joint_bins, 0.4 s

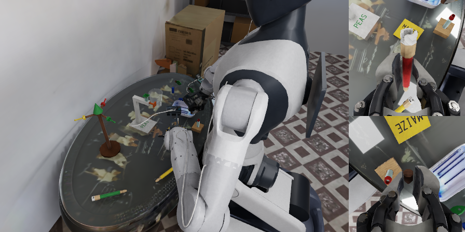R joints -44 -20 -1 -129 -43 11 49, 288 -160 114, 32 31 -90, 84 -52 12, 14. L joints 95 -43 -45 -123 63 -8 -27, 288 45 172, 41 -70 -58, -86 -50 0, 16. Camera -47 700 958, 34 -64 -69, -89 -47 0

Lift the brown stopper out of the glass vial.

136 74 141 170 139 108 203 0 128 128 128 128 128 128 128 0
